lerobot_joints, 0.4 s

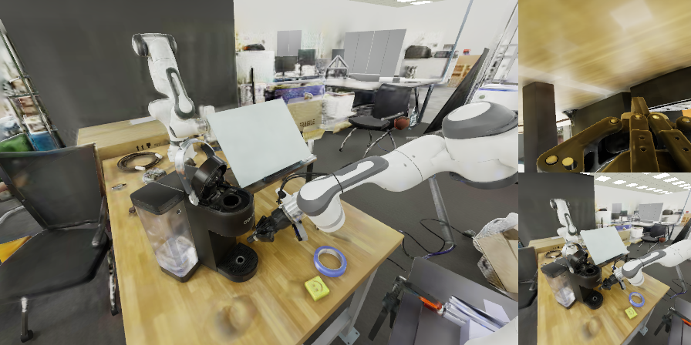R joints -71 83 55 -121 -19 177 -77, 625 45 35, 47 68 -56, -75 64 15, 0. Camera 243 395 617, 59 -63 -51, -74 -67 -3
{"j1.pos": -71.4, "j2.pos": 82.6, "j3.pos": 55.5, "j4.pos": -120.7, "j5.pos": -18.7, "j6.pos": 176.9, "j7.pos": -77.1, "grip.pos": 0}

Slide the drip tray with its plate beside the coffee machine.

{"j1.pos": -65.0, "j2.pos": 83.9, "j3.pos": 53.9, "j4.pos": -120.4, "j5.pos": -18.6, "j6.pos": 183.8, "j7.pos": -76.4, "grip.pos": 0}
